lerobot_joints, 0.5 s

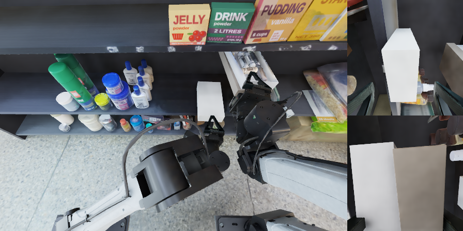R joints 11 81 19 63 23 95, 381 -226 204, 97 -22 2, 4 8 -100, 60. L joints -65 147 62 84 -59 -90, 336 -143 25, 100 -9 -1, 1 -1 100, 77. Camera 55 -3 541, 53 0 -85, 0 -100 0
{"right_j1.pos": 10.9, "right_j2.pos": 80.7, "right_j3.pos": 19.1, "right_j4.pos": 63.1, "right_j5.pos": 23.5, "right_j6.pos": 94.6, "right_grip.pos": 61, "left_j1.pos": -64.6, "left_j2.pos": 147.0, "left_j3.pos": 61.6, "left_j4.pos": 84.4, "left_j5.pos": -59.3, "left_j6.pos": -90.1, "left_grip.pos": 78}

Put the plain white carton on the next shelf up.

{"right_j1.pos": 10.9, "right_j2.pos": 80.7, "right_j3.pos": 19.1, "right_j4.pos": 63.1, "right_j5.pos": 23.5, "right_j6.pos": 94.6, "right_grip.pos": 58, "left_j1.pos": -59.2, "left_j2.pos": 149.9, "left_j3.pos": 70.9, "left_j4.pos": 77.5, "left_j5.pos": -54.8, "left_j6.pos": -90.3, "left_grip.pos": 73}
